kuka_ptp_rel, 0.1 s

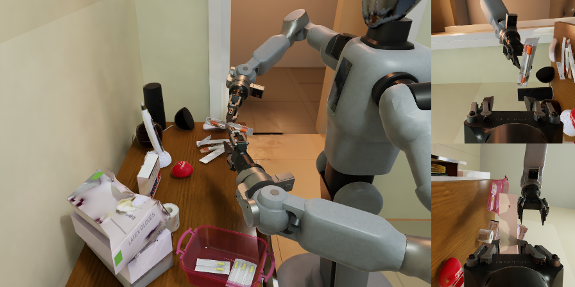R joints -144 -17 83 116 -33 28 20, 401 -59 175, 23 95 -21, -9 23 97, 30. L joints 77 -31 -26 -114 36 -46 -6, 408 82 215, 30 -95 9, 7 -7 -100, 56. Camera 429 884 665, 1 -86 -51, -100 -1 0

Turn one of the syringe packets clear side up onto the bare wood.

R: PTP_REL {A1 -2.14, A2 -2.74, A3 0.88, A4 -3.01, A5 -5.66, A6 -1.13, A7 8.14}
R: GRIP(0.0)
L: PTP_REL {A1 -13.22, A2 0.60, A3 13.11, A4 3.48, A5 6.28, A6 -0.03, A7 -6.84}
L: GRIP(49.8)
